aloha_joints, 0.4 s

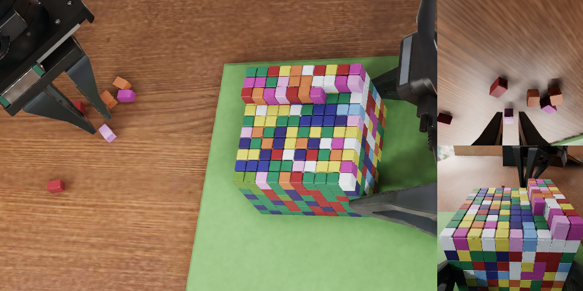R joints 15 135 48 58 -74 -28, 326 10 28, -2 99 -14, 100 2 0, 81. L joints 3 126 88 -64 13 -43, 355 238 21, -20 -23 -95, 74 -68 1, 13. Camera 25 -203 698, 37 41 -83, 18 -91 -37
[0.057, 2.200, 1.544, -1.126, 0.220, -0.744, 0.14, 0.269, 2.353, 0.835, 1.010, -1.292, -0.495, 0.85]

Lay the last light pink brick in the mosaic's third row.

[0.061, 2.209, 1.534, -1.109, 0.216, -0.746, 0.14, 0.269, 2.353, 0.835, 1.010, -1.292, -0.495, 0.83]
